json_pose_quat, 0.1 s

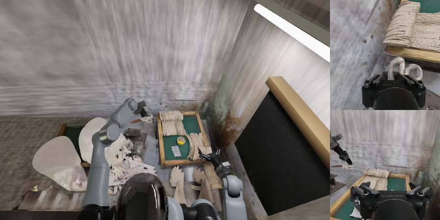R 425 -346 272, 93 25 -27, 26 -97 0, 102. L 796 75 149, 41 -31 -86, -88 -36 -29, 16. Camera -69 -49 1231, 65 -3 -76, -2 -100 2
{"right": {"position": [0.425, -0.346, 0.272], "rotation": [0.080, -0.789, -0.102, -0.600], "gripper": 0.102}, "left": {"position": [0.796, 0.075, 0.149], "rotation": [0.006, 0.780, -0.565, 0.269], "gripper": 0.016}}

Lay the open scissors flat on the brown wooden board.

{"left": {"position": [0.760, 0.039, 0.158], "rotation": [0.017, 0.769, -0.586, 0.256], "gripper": 0.000}}
